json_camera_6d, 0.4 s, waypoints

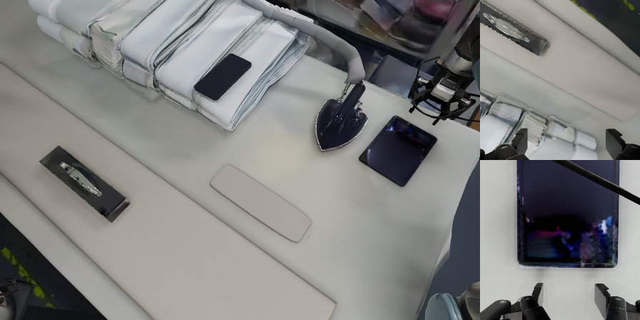R 518 -126 816, 4 51 86, -73 -57 37, 62. L -598 -200 449, 6 3 100, -100 -4 6, 88. Camera 686, -4 -52 -85
{"right": {"position": [0.518, -0.126, 0.816], "rotation": [-0.678, 0.645, -0.352, -0.733, -0.567, 0.375], "gripper": 0.062}, "left": {"position": [-0.598, -0.200, 0.449], "rotation": [-0.039, 0.999, -0.026, -0.997, -0.037, 0.062], "gripper": 0.088}}

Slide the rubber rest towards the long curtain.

{"right": {"position": [0.518, -0.124, 0.818], "rotation": [-0.679, 0.644, -0.354, -0.733, -0.566, 0.376], "gripper": 0.062}, "left": {"position": [-0.598, -0.200, 0.449], "rotation": [-0.039, 0.999, -0.026, -0.997, -0.037, 0.062], "gripper": 0.088}}
